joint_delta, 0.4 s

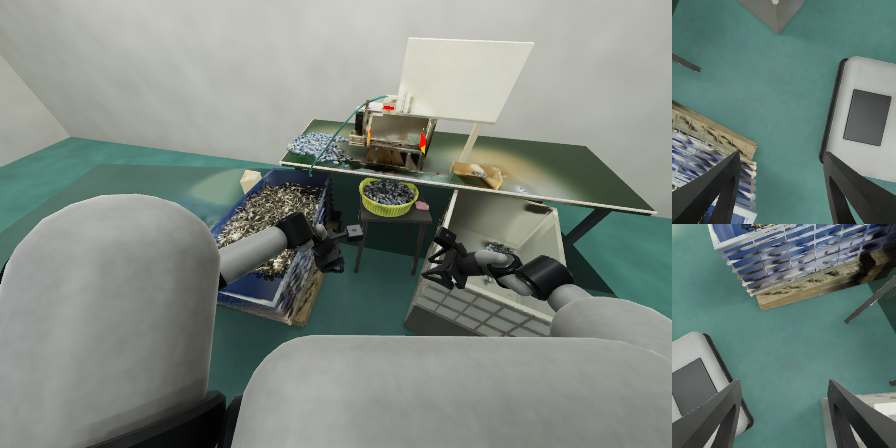R joints 31 61 18 -140 19 34 -47, 418 -196 158, 37 59 -72, 85 -53 0, 56. L joints -19 44 -45 -121 -7 52 -50, 445 56 140, 9 -41 -91, -98 -20 0, 54. Torso joints 609. Base. Camera 64 58 696, 69 1 -72, 1 -100 0

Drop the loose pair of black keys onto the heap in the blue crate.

R500504501498506501500499 L497500500499504501500499 T470 B500500500
